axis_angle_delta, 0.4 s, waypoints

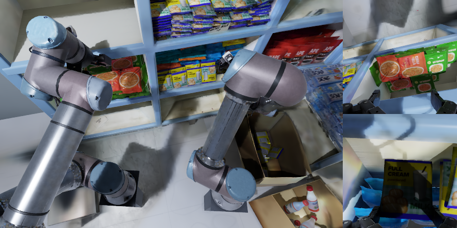R 708 -266 463, 86 21 -46, -26 96 -5, 87. L 376 315 753, 48 1 -88, -1 100 1, 88. Camera -155 -2 1346, 48 3 -87, 5 -100 0

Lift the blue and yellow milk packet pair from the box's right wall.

right position: -1.9 -0.6 3.4; rotation: -0.27 0.38 -0.89 0.4; gripper: 8.8
